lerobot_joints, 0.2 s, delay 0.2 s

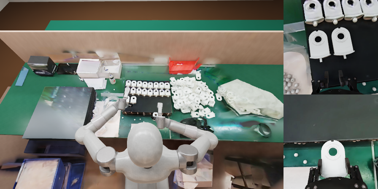R joints 43 42 -70 -120 114 14 -80, 395 -103 114, 50 5 -86, -5 -99 -9, 53. L joints -61 40 71 -93 -122 45 62, 517 156 140, 41 -8 -91, -17 -99 1, 25. Camera -81 14 1349, 51 1 -86, -3 -100 -2
{"right_j1.pos": 42.6, "right_j2.pos": 42.1, "right_j3.pos": -70.5, "right_j4.pos": -119.7, "right_j5.pos": 113.7, "right_j6.pos": 13.6, "right_j7.pos": -79.7, "right_grip.pos": 75, "left_j1.pos": -60.7, "left_j2.pos": 40.3, "left_j3.pos": 70.7, "left_j4.pos": -92.7, "left_j5.pos": -121.6, "left_j6.pos": 45.2, "left_j7.pos": 61.7, "left_grip.pos": 36}

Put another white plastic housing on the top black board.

{"right_j1.pos": 61.4, "right_j2.pos": 20.6, "right_j3.pos": -79.8, "right_j4.pos": -92.5, "right_j5.pos": 120.5, "right_j6.pos": 13.5, "right_j7.pos": -78.3, "right_grip.pos": 59, "left_j1.pos": -51.2, "left_j2.pos": 58.8, "left_j3.pos": 72.6, "left_j4.pos": -106.8, "left_j5.pos": -105.9, "left_j6.pos": 44.7, "left_j7.pos": 43.1, "left_grip.pos": 33}
